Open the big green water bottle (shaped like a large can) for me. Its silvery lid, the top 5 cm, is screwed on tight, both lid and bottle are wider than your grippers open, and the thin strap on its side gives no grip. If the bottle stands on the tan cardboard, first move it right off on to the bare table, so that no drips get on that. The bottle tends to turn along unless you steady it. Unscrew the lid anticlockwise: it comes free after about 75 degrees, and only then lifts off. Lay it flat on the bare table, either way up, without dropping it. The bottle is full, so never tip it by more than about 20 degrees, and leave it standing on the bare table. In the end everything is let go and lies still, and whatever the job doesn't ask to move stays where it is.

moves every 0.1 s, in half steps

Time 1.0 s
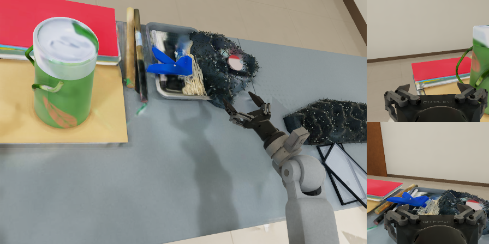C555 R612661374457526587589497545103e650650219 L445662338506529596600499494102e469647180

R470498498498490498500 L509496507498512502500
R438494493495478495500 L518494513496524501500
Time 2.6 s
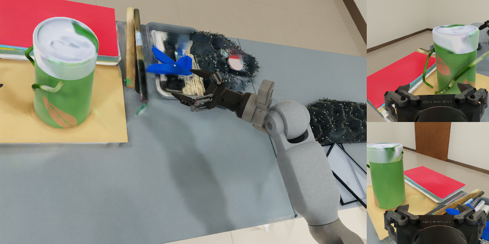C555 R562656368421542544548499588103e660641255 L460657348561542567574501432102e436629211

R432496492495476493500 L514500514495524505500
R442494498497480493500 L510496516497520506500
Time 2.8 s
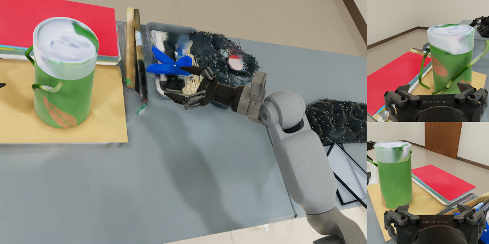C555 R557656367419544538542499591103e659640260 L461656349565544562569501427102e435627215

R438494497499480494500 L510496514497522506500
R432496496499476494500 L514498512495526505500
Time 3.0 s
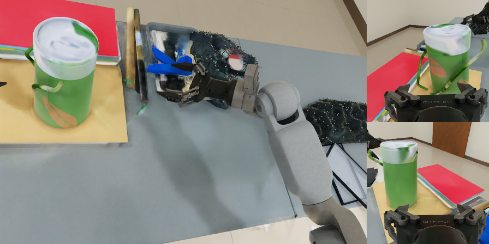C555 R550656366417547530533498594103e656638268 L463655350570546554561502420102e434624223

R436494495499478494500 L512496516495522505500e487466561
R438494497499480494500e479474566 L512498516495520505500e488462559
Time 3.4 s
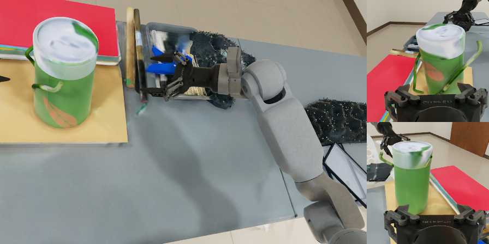C555 R537654365415550516518498598103e651634281 L467654353576551541546503411102e433618237

R438494497499478494500 L514498514495522503500
R438494497499478494500 L512498514495522505500e499450564
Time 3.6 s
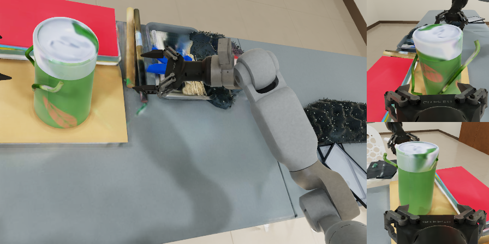C555 R531654364415552509510498599103e647632286 L469653354579552533538502408102e434615243

R440494498499480494500 L514494516497520506500e486428557
R464496501499490496500 L497506506497510506500
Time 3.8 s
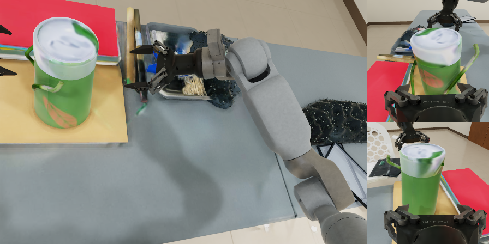C555 R525653364416554504504499600103e642630291 L471652356580553528532502405102e433609248

R472498500500492498500 L493508503495508503500
R472500498501490496500 L501504504495510503500
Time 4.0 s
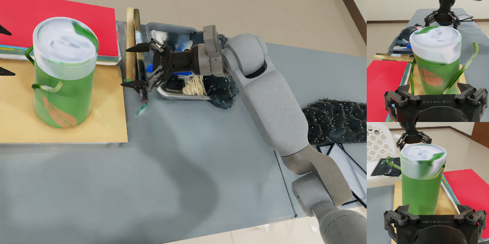C555 R524653364416555503502499600103e641629293 L470653355580554526530501405102e433606250

R468498497499490496500 L501500506497510506500
R474496498498492498500 L502504502497508504500
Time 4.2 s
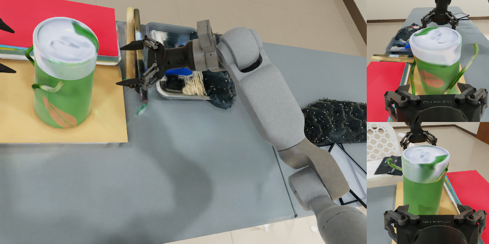C555 R520653363417556499498499600103e637627296 L471652356580555522525501403102e433600254

R480500499500492498500 L500504502497506504500
R484500500500494498500e491482519 L502504502498506502500
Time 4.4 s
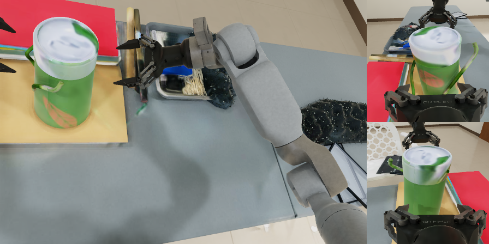C555 R518653363417556497495499600103e636626297 L472652357581556520523501403102e433597256

R484498500500494498500e494482517 L502502502500506502500
R486500500 L498506502497506504500
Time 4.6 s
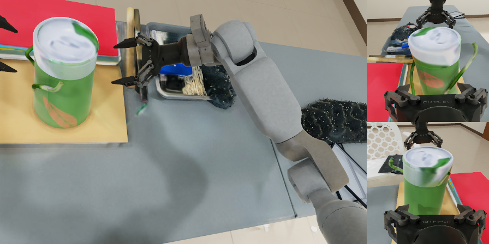C555 R517652363418557495494499600103e635624299 L472652357581556518521501402102e433593259

R484500500500496498500 L500502502498506502500
R488500498 L498506502
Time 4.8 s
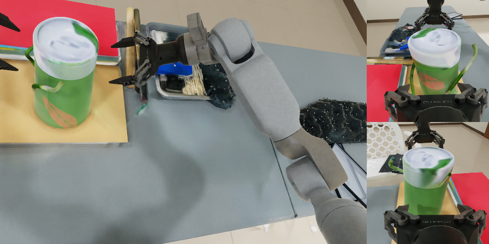C555 R516653363418557494493499600103e634624300 L473651357581556516519501402102e434590261

R494498501 L494506499
L496502497
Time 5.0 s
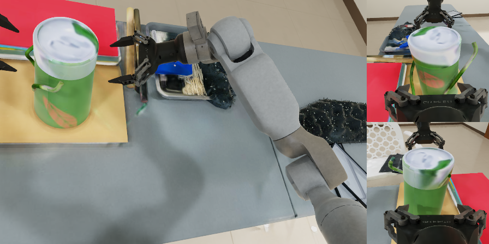C555 R515652363418557494492499600103e634623300 L472652357581557516519500402102e434589262

hold
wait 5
R479502493 L520502501
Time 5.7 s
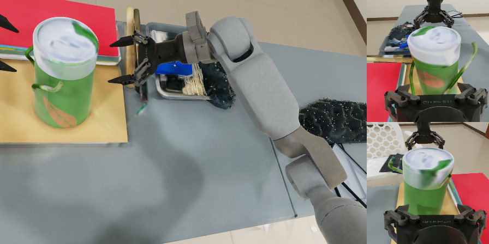C555 R515652363418557494492499600103e633623300 L472652357581557516519500402102e434589262

R461502488 L538502501
R454502485 L545504498
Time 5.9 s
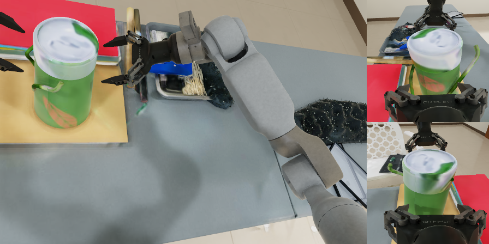C555 R510653362418557494492499600103e631624301 L476652358581557516519501402102e433589261

R473502494 L529504496
R480502497 L519504497
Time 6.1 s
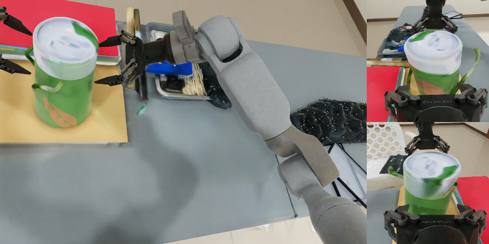C555 R508653361418557494492499600103e629624301 L479652358581557516519501402102e433588260

R482502499 L516504498e496486497
R478502495 L520504499e496484499
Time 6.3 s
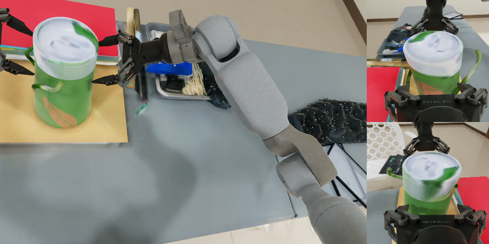C555 R506653360418557494492499600103e628624301 L481653358581557516519500402102e432588260

R482502495 L516504498
R490502499e499490508 L510502499
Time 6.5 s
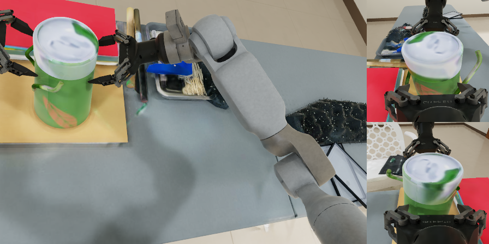C555 R504653360418557494492499600103e627624301 L482653357581557516519501402102e432587260

R490500499e501488508 L510500499
R492502501 L512500502
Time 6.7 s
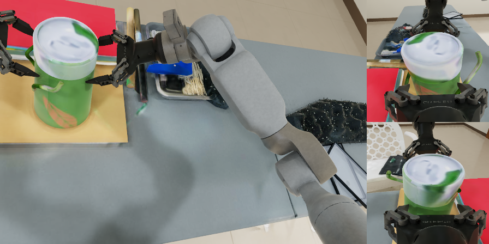C555 R503653360418557494492499600103e627623302 L483653358581557516519500402102e432587260

R488502500 L516502502
R486502500 L514502502
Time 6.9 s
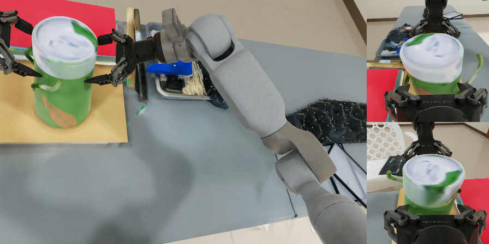C555 R502653360418557494491499600103e626623302 L484653358581557516519501402102e432586260

R490502499498500500484 L508502499500500502485e500488502
R498504502498500500484 L504500501500500500485e500488502
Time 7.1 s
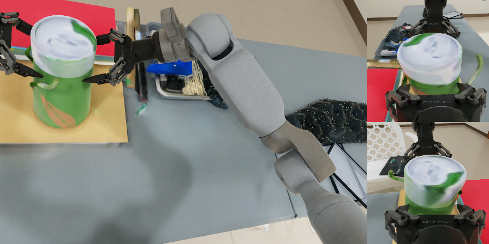C555 R501652359418557493491500600099e626623303 L484653357580557516519500402098e432586260

R498506502500500500486 L504500503500500500488
R497508504500502500490 L508500501500502500490
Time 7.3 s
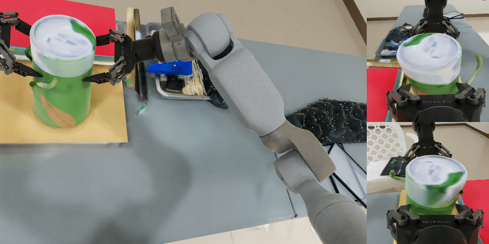C555 R501652359418557492491500600097e626623303 L484653357580557516519500402097e432585260

R497506504500502500491 L508500501500502500490
R498506502500502498491 L508500501500500500490
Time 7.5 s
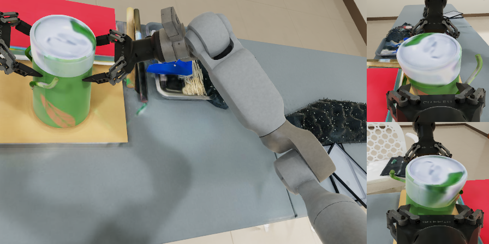C555 R501652359418557492491500600097e626623303 L484653357580558516519500402097e432585260

R498506502 L508500501
R498506502 L508500501
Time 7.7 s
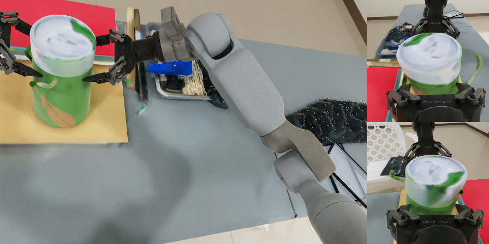C555 R501652359418557492491500600097e626623303 L484653357580558516520500402097e432585260

R498506502 L508500501
R498506502 L508500501
R498506502 L508500501
R498506502 L508500501
R498506502 L508500501
R498506502 L508500501
R498504502 L508498501
R496500501 L512494502
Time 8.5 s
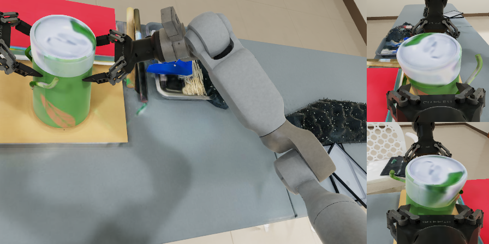C555 R501652359418557492491500600097e626623303 L484653358580558516520500402097e432585260

R492486501 L514480502
R492474501 L518468503
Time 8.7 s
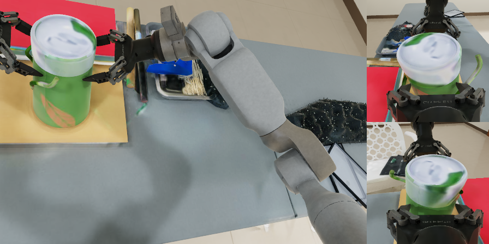C555 R502652360419558493492501600096e626622303 L484652358579559516521500402096e431584259

R488456498 L524450501
R486440496 L530438500503504496492
